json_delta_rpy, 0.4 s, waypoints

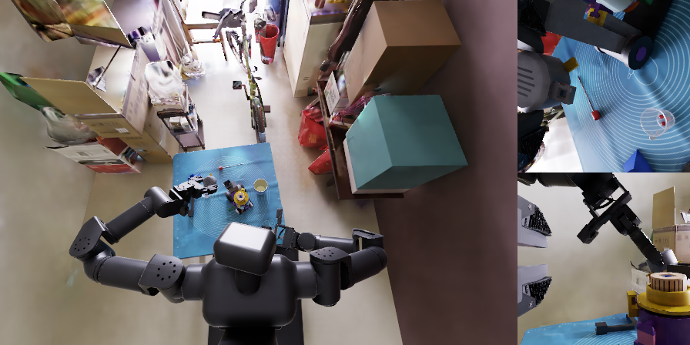R 200 72 278, 26 96 -7, -3 -7 -100, 20. L 437 227 243, 51 -36 -78, 50 86 -6, 64. Camera 74 -34 1341, 35 0 -94, -2 -100 -1

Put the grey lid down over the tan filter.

{"right": {"position": {"x": 0.0, "y": 0.1, "z": -0.1}, "rotation": {"roll": -0.1, "pitch": 0.0, "yaw": -0.1}, "grip": 0.25}, "left": {"position": {"x": -70.2, "y": -97.8, "z": 58.8}, "rotation": {"roll": 4.3, "pitch": 10.2, "yaw": 12.5}, "grip": 0.28}}
